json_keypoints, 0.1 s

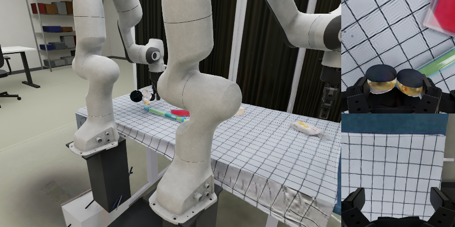R 371 -524 235, 0 0 -100, -100 -9 0, 85. L 423 315 94, -3 0 -100, -51 -86 1, 62. Camera -482 -571 520, 70 60 -39, 65 -76 0
{"right": {"points": [370.5, -524.0, 355.0, 422.8, -519.7, 235.0, 318.4, -528.8, 234.9]}, "left": {"points": [426.4, 314.9, 214.0, 402.7, 279.6, 94.6, 443.9, 349.9, 93.5]}}

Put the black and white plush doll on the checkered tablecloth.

{"right": {"points": [370.5, -523.9, 355.0, 422.9, -519.7, 235.0, 318.3, -528.8, 235.0]}, "left": {"points": [409.3, 280.9, 217.4, 397.4, 263.1, 97.5, 419.4, 298.2, 97.2]}}
